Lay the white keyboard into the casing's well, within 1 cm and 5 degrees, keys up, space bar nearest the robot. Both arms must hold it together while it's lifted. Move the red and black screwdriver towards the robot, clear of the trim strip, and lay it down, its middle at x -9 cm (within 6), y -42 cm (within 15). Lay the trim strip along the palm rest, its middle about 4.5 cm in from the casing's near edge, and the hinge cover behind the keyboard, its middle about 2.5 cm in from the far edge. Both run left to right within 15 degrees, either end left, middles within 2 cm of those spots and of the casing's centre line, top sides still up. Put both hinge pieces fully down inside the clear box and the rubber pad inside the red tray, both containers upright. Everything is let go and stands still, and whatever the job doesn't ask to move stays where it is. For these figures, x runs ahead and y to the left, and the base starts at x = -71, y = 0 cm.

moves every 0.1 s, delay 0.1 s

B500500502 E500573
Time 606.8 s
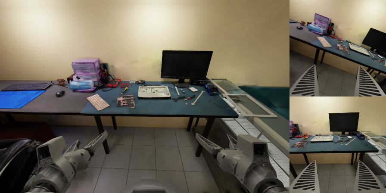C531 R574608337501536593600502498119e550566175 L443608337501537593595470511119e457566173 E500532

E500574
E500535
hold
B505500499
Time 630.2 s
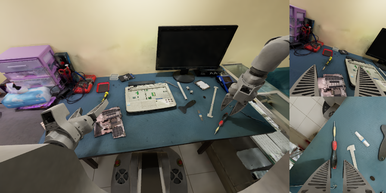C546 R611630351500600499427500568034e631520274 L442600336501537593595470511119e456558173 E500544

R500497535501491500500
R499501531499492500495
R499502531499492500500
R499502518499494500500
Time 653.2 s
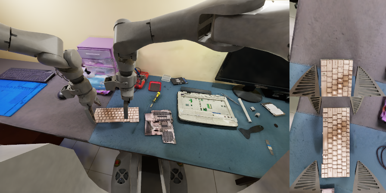C546 R473634352490600500497500600114e549530322 L428641349506600500498500600115e398493298 E500544

R494504497 L500498501500500497500
R494504497500501501500e496493500 L500498500500500497500
R495504497e496491500 L499498501500500497500
R495498503 L500499501
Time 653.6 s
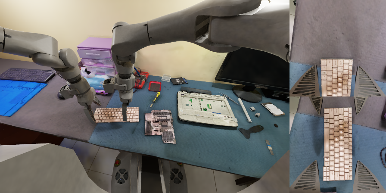C546 R471636350490599499498500600114e548530322 L429641349510600500498500600115e397493296 E500544

R497498503
R499499502
hold
hold
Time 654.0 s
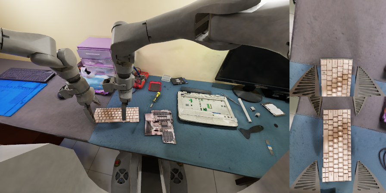C546 R471636351490599500498499600114e547528322 L429640350511599500498500600115e396493296 E500544

hold
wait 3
R499511500 L500504499
R499521500499499500500 L499507498
R499524499 L499510499
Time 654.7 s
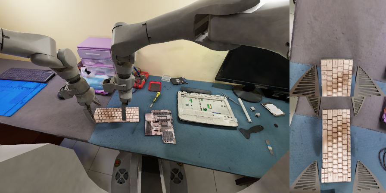C546 R471639351490599500498500600114e547529322 L428642349511599500498501600115e396494296 E500544

R498521499 L500510500
R499513499500499500460 L500507500500499500460
R500506500501500500460 L500503500500499500460e497504499
R500502501501500500460 L500501500500500500460
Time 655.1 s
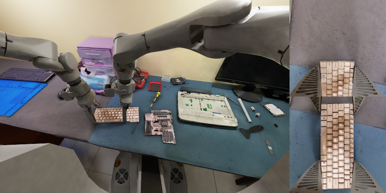C546 R470644351489599499497501600097e546533321 L428644349511599500497501600098e396495297 E500544

R500502501500500500460 L500501500501500500460
R500502501500500500460 L500501500501500500460
R500499501 L501498500
R500496501 L500495500
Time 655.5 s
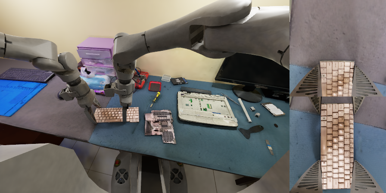C546 R470644351489599499497501600097e546532321 L428644349511599500497500600098e395495296 E500544

R500487501 L500486500
R500479500 L501478500
R501475501e502478503 L501474501
R501474501e502476503 L501473501
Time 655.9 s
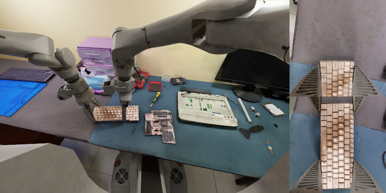C546 R470637350489599499497501600097e546529322 L428637349511599500497501600098e394493293 E500544

R500483503 L501483502
R500493502 L501494501
hold
hold
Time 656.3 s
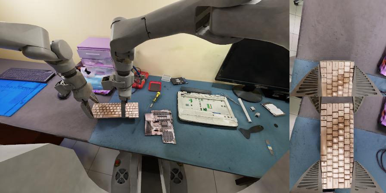C546 R470633351489599499497500600097e548524322 L428633349511599500497500600098e394490292 E500544

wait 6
R507500501 L507500500
R514500501 L514500501
R526500502 L525500502
R533500501 L533500501
R536500500 L536501500
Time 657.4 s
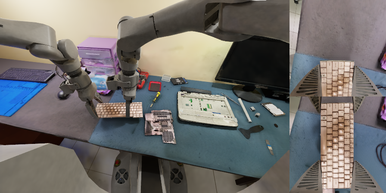C546 R477633351490599500497500600097e554523323 L436632350511599501497500600098e396490294 E500544

R535500501 L535502500
R535500501 L535502501
R536500502 L535502502
R535500502e534488496 L535502502
